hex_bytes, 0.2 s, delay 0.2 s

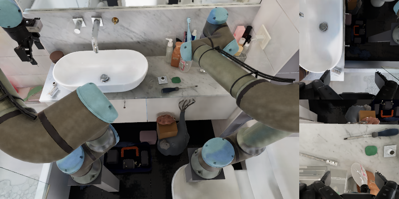R 269 750 734, -1 97 22, -100 0 -4, 88. L -481 559 561, 0 100 0, 4 0 -100, 88. Camera 959, -1 85 52, 100 1 0

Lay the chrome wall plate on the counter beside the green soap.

done
